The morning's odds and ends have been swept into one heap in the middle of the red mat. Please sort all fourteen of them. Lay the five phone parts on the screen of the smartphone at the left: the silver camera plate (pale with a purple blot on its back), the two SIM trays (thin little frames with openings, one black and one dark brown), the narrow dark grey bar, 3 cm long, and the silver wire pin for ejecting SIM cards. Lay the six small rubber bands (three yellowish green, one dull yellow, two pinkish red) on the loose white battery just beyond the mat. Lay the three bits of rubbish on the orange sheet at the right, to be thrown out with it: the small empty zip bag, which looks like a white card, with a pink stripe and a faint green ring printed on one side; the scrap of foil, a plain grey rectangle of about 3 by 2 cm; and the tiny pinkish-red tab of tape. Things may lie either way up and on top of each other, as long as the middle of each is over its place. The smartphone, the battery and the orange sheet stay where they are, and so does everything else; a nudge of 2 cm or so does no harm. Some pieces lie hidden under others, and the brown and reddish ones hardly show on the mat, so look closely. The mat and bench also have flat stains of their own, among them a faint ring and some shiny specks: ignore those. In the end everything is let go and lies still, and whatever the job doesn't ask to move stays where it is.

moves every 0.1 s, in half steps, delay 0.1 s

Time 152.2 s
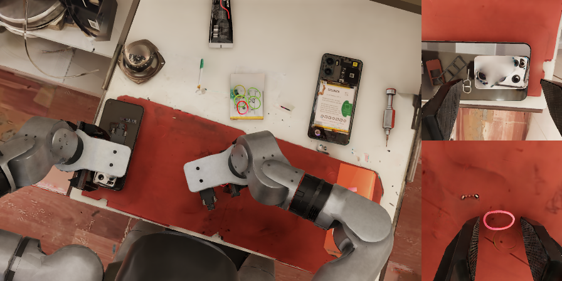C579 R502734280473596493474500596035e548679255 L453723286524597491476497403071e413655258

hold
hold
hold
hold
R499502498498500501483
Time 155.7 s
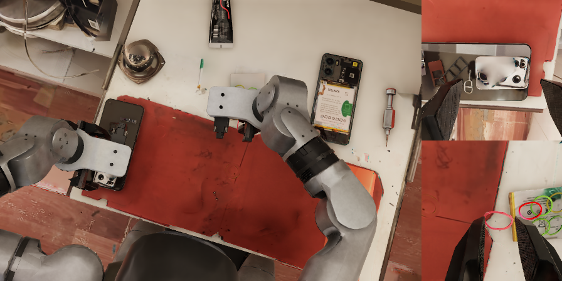C579 R511727306472596505518500598025e541674261 L453722286524597491475497403071e413655258

R535530537499524496500
R527530519500512494500
R521518506502504493500
R513510502502500493500
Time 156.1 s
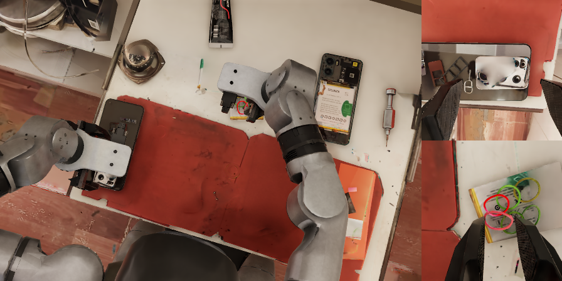C579 R515732312472596508532502595025e532675264 L453722286524597491475497403071e413655258

R513504502
R509504501
R511504501
R509504501
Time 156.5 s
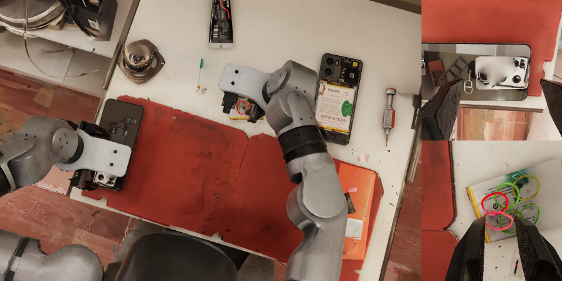C579 R515732312472596508532501595025e532676264 L453722286524597491475497403071e413655258

R508504499
R506502500
hold
hold
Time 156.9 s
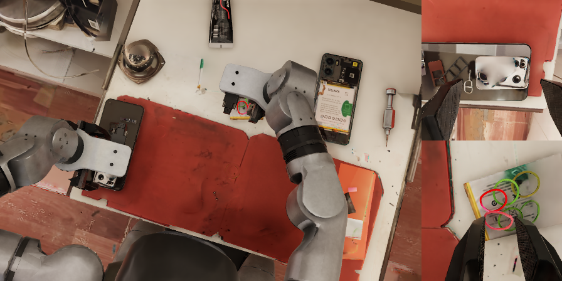C579 R516733312474596508532500595025e532676264 L453722286524597491475497403071e413655258

hold
hold
R500496500500500500515
R500494500500500500515
R506474492501500502509
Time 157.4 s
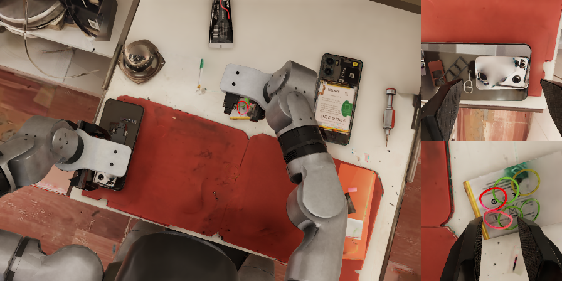C579 R516733312475596508532500595033e533675264 L453722286524597491475497403071e413655258

R510456484
R530450449
R538454414499496509500
R544462400499494511500
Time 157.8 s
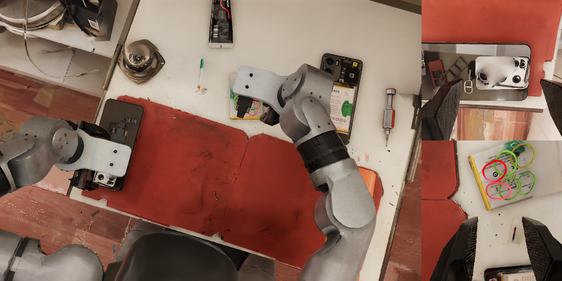C579 R524726308477597510534498594038e543673260 L453722286524597491475497403071e413655258

R530466404502492512500
R515472430503492510500
R508476451503494510500
R495484477502494508500
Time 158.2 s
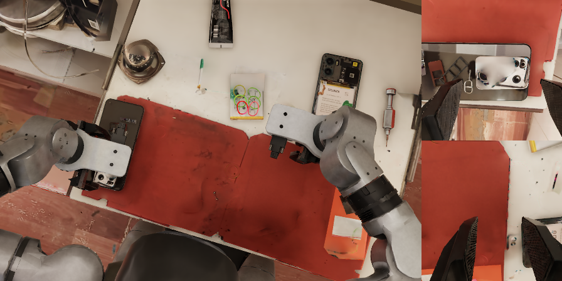C579 R533722292474596509533500594038e559671247 L453722286524597491475497403071e413655258

R495490491502498506500
R489494499502498506500
R494494502
R494494502
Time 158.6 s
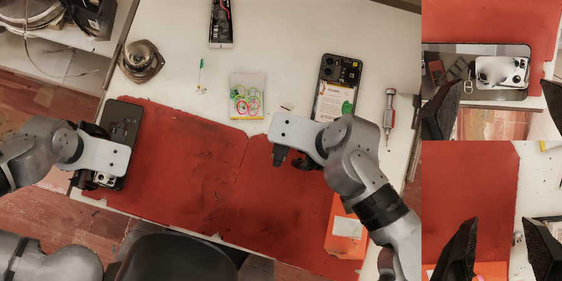C579 R533721290473596509531500595038e560670244 L453722286524597491475497403071e413655258

R496496501
R498496501
hold
hold
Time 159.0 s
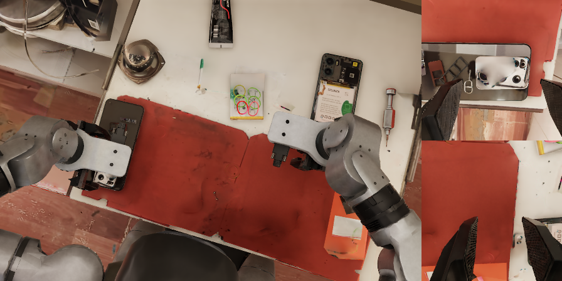C579 R533720290472595509531500595038e561670244 L453722286524597491475497403071e413655258

hold
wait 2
L490490503499500496500
L480478509498500492500
L465462515498500488500
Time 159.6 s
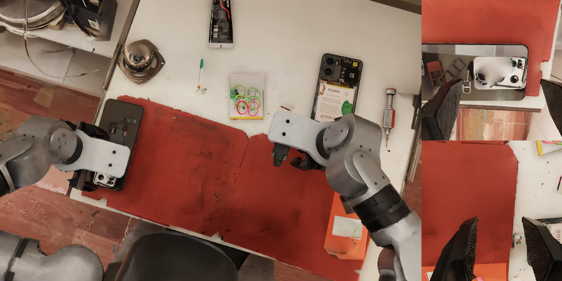C579 R532720290471595510531500595038e561670244 L453721286526596489475496403071e413655257

L456452520498500486500
L459456517498500488500
L469466514499502490500
L483482507
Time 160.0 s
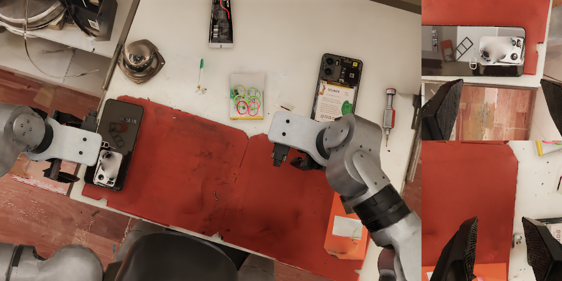C579 R533720290471595510531500595038e561670244 L446714289533594488475497403071e411655251

L493492504
L499496503
L501498502
L501498502
